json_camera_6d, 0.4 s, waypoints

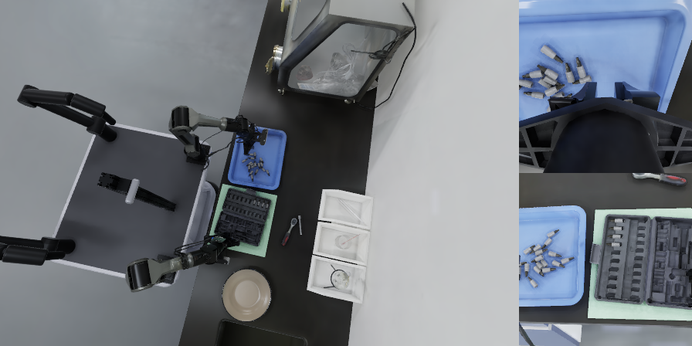R -156 295 1245, 18 -11 98, 98 11 -17, 0. L -35 -149 1344, 18 23 96, 21 -96 19, 21. Camera 1337, 1 -26 -97
{"right": {"position": [-0.156, 0.295, 1.245], "rotation": [0.092, -0.988, -0.128, 0.980, 0.113, -0.165], "gripper": 0.000}, "left": {"position": [-0.035, -0.149, 1.344], "rotation": [-0.960, -0.166, 0.225, 0.210, -0.959, 0.190], "gripper": 0.021}}

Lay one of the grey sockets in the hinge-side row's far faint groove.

{"right": {"position": [-0.155, 0.295, 1.245], "rotation": [0.091, -0.988, -0.128, 0.980, 0.112, -0.165], "gripper": 0.000}, "left": {"position": [-0.033, -0.079, 1.325], "rotation": [-0.843, 0.538, -0.031, -0.506, -0.771, 0.386], "gripper": 0.021}}
